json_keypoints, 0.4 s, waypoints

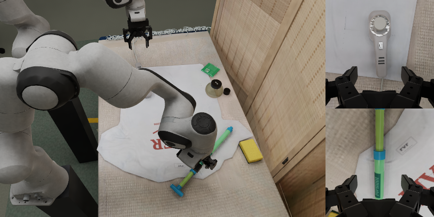R 605 -304 98, 13 10 -99, -61 79 0, 71. L 449 288 214, 0 -19 -98, -100 -2 1, 70. Camera 371 -687 995, 12 59 -80, 98 -19 1
{"right": {"points": [589.7, -315.9, 216.0, 632.8, -340.1, 97.5, 577.1, -267.7, 97.6]}, "left": {"points": [449.3, 310.6, 331.4, 403.8, 286.7, 214.0, 493.9, 288.3, 213.3]}}

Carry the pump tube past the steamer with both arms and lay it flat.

{"right": {"points": [600.8, -305.2, 145.7, 645.6, -329.2, 27.7, 590.2, -256.3, 27.4]}, "left": {"points": [449.6, 310.6, 331.4, 404.3, 286.8, 213.9, 493.9, 288.4, 213.3]}}
